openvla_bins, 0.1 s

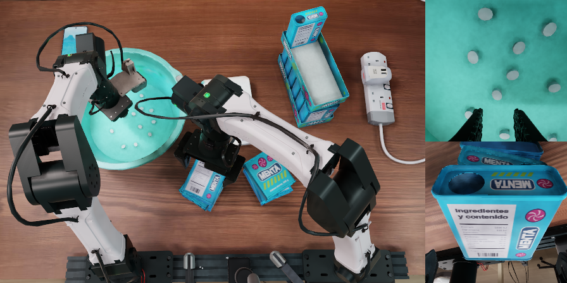R -15 69 791, -16 64 75, 91 38 -13, 88. L -237 -82 924, 8 24 97, 71 66 -23, 22. Camera 903, -2 -30 -95

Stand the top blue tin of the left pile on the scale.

128 131 132 128 128 128 255 128 128 128 128 128 128 64
